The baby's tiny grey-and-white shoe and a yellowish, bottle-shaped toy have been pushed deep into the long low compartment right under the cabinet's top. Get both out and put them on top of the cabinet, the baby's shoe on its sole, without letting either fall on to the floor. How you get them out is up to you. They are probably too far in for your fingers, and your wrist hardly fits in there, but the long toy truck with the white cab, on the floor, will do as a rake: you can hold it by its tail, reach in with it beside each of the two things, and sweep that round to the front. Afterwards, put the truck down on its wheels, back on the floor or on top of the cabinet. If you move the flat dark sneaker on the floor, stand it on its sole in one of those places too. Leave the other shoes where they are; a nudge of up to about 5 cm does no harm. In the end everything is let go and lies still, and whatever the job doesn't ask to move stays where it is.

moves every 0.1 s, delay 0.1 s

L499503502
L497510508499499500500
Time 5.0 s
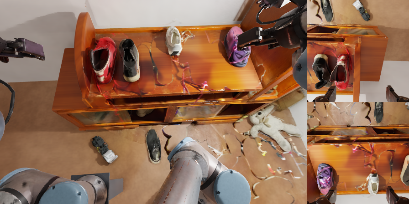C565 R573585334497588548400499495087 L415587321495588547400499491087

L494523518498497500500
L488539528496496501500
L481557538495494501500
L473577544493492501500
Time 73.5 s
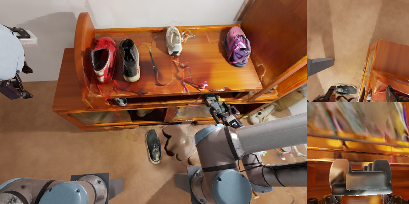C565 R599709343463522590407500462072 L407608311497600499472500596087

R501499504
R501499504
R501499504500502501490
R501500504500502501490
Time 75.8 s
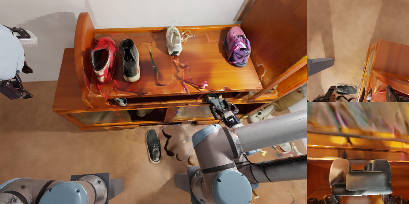C565 R600709349472520594404500471072 L407608311497600499472500596087

R495499522
R495500518
R494500519
R494500520500501500490
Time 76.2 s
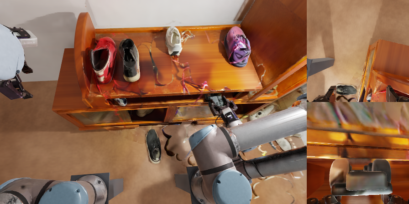C565 R599709354473520594404500473072 L407608311497600499472500596087

R494500519
R494500520
R493500521
R493500521500502499490
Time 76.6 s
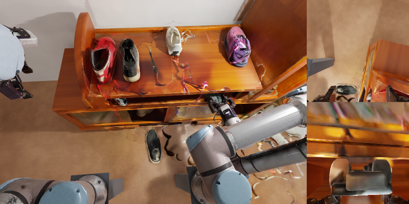C565 R598709358474520594404499473072 L407608311497600499472500596087

R492500522
R492500523
R492500523
R492500523
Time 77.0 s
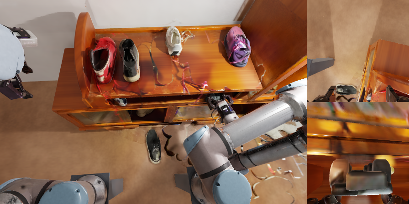C565 R596709364475520595403500475072 L407608311497600499472500596087

R491500523
R491500523
R489500522
R488499521500499500490
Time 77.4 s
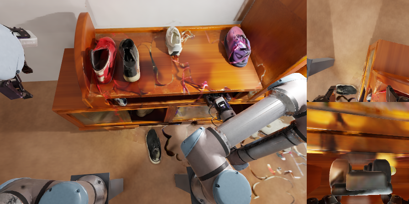C565 R594709369475520595403500475072 L407608311497600499472500596087

R487499519500498500490
R483499513501495500490
R481499508501493499490
R479499504501492499490
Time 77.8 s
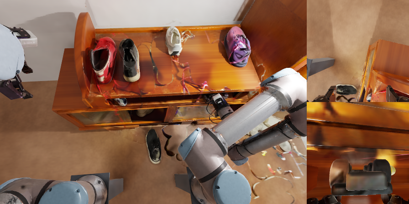C565 R590709373474520594404499474072 L407608311497600499472500596087

R477498500500490499490
R476498498500489499490
R476498497500489500490
R476499496500488500490
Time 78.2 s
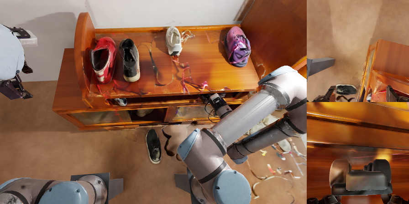C565 R585709374466520592406500466072 L407608311497600499472500596087

R476499495500488500490
R476499495501488500490
R476499494501488500490
R475499494501488500490
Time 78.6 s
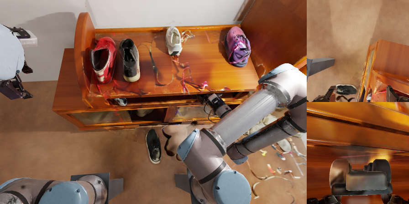C565 R579709373457520588410500457072 L407608311497600499472500596087

R476499493500489500490
R476499493500489500490
R476498492500490500490
R477498491500491500490
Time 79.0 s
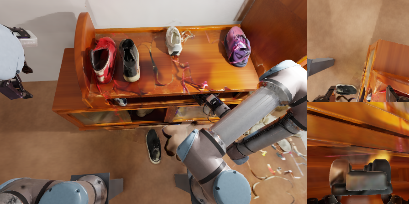C565 R574709371450520584414499449072 L407608311497600499472500596087

R477498490501491500490
R478499489501492500490
R479499488501492499490
R479499487500493499490
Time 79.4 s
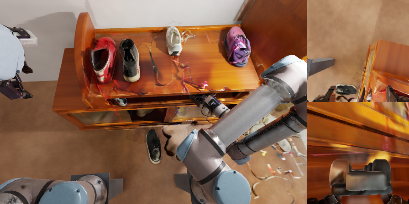C565 R567709368443520580419499442072 L407608311497600499472500596087

R479499486500493499490
R479499486500493500490
R479500486500494500490
R479500486500494500490
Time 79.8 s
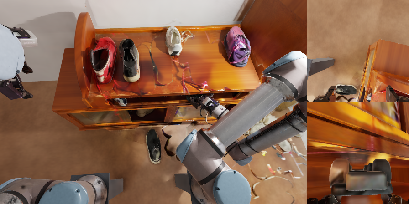C565 R562709365438520576422500437072 L407608311497600499472500596087

R480500486500494500490
R480499485500494500490
R480499485500494499490
R480499485500494499490
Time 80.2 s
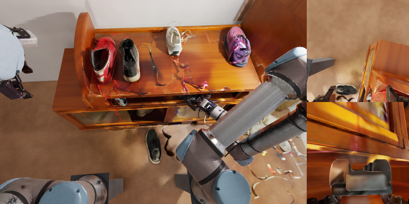C565 R558709362435520573425499433072 L407608311497600499472500596087

R480499485500495499490
R480500485500495500490
R481500485500495500490
R482500486500495500490
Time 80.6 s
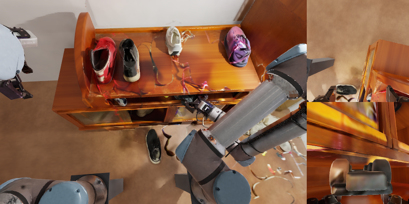C565 R553709358431520570428500430072 L407608311497600499472500596087

R483500486501496500490
R484500487501496500490
R485500488500496499490
R486500489500497499490
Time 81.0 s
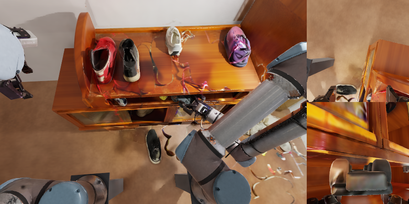C565 R549709355429520568431499428072 L407608311497600499472500596087

R488500490500497499490
R489500491
R490500492
R491500493500498500490
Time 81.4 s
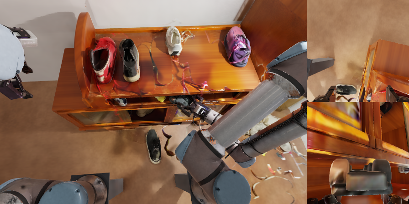C565 R546709352428520566433500426072 L407608311497600499472500596087

R492500494
R493500494
R494500495500498500490
R494500495
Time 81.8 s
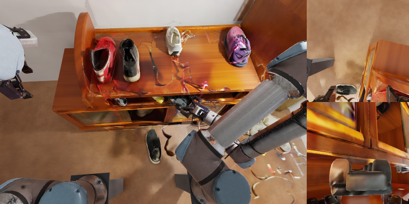C565 R544709350427520565434500425072 L407608311497600499472500596087

R495500496
R495500496
R496500497
R496500497500499500490
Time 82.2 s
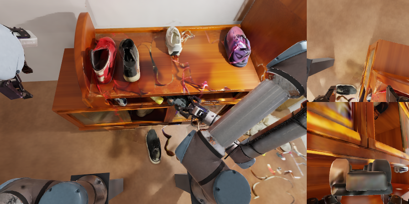C565 R542709349426520564434500425072 L407608311497600499472500596087

R496500497
R496500497
R496500497500498500490
R496500497
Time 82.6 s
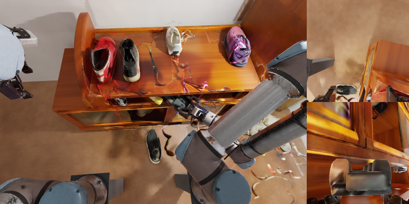C565 R541709349426519564435500424072 L407608311497600499472500596087

R497500497
R497500497
R497500498
R497500498
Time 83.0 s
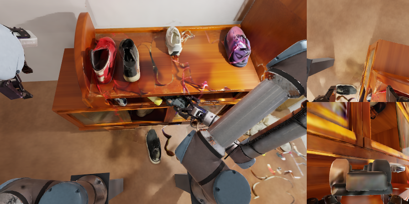C565 R540709348425519563436499423072 L407608311497600499472500596087

R497500498
R497501498
R498501498
hold
